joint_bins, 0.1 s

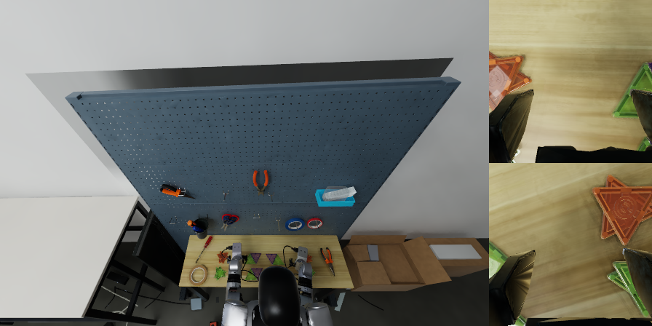R joints -28 2 -19 2 8 73 -16, 276 -179 55, 43 -9 -90, -26 -96 -3, 74. L joints -27 8 8 12 -13 62 10, 295 172 53, 44 5 -90, 5 -100 -3, 81. Camera -51 79 1237, 69 5 -73, 3 -100 -4

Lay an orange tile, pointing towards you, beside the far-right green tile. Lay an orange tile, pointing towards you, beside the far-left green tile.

117 127 116 144 127 120 121 234 122 129 140 139 127 125 132 255
